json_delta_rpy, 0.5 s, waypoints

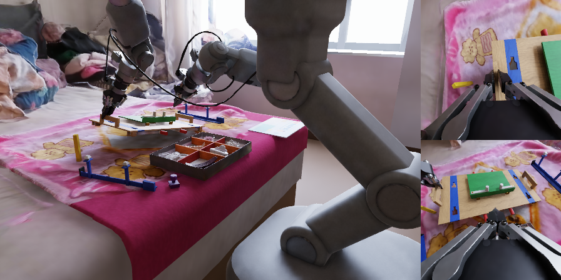R 433 62 167, 71 -13 -69, -27 -96 -9, 0. L 622 247 128, 49 20 -85, 2 -97 -22, 9. Camera -461 948 466, 59 -73 -33, -78 -63 0

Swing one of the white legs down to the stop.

{"right": {"position": {"x": -0.1, "y": 0.0, "z": 0.0}, "rotation": {"roll": 0.0, "pitch": 0.0, "yaw": -0.1}}, "left": {"position": {"x": 3.3, "y": -32.7, "z": 69.8}, "rotation": {"roll": 9.8, "pitch": -0.1, "yaw": -0.5}, "grip": 0.00}}
